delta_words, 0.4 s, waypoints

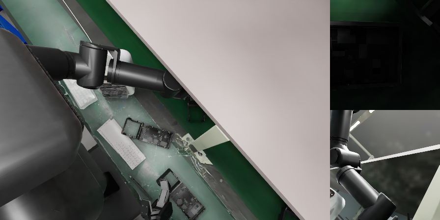R -32 640 -75, -15 -46 88, 48 74 47, 100. L 141 824 288, 15 98 10, 99 -15 0, 95. Camera 841, 0 96 26, 100 0 0

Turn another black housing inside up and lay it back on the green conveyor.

R right 0 tipaway 0 open 1 L right 2 down 6 tipaway 0 close 49
